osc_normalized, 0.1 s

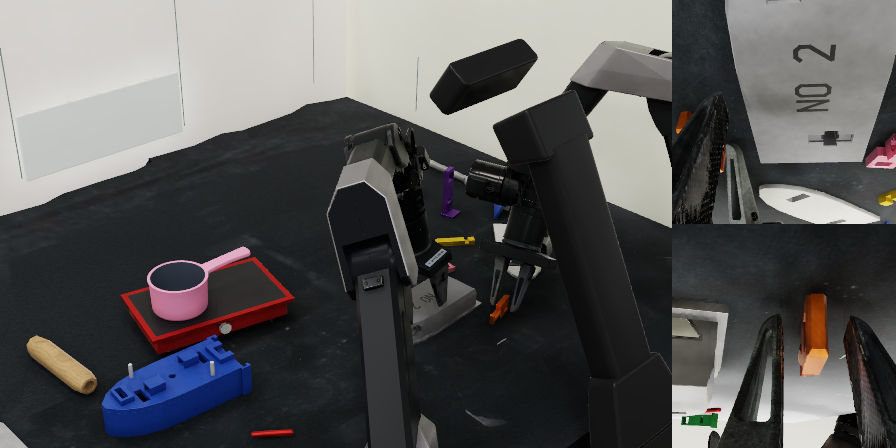R 243 -153 20, -13 48 -87, -96 -27 -1, 30. L 315 -38 59, -1 -25 -97, 100 4 -2, 83. Camera -491 881 843, 64 -60 -49, -68 -73 0

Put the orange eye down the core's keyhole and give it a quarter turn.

[0.000, 0.000, 0.000, 0.004, -0.002, -0.002, 1.00, 0.000, 0.000, 0.000, 0.000, 0.000, 0.000, -0.78]
